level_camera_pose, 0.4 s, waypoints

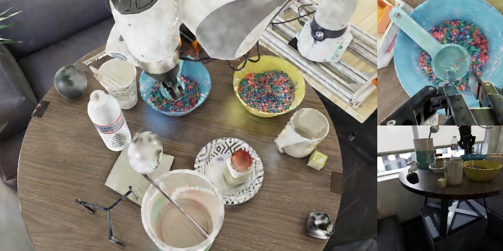R -45 586 413, 6 97 25, 49 19 -85, 25. Camera 679, 0 89 47, 100 0 0
R489647353506597525549519415025

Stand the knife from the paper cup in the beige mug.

R464624356464593493538508408065
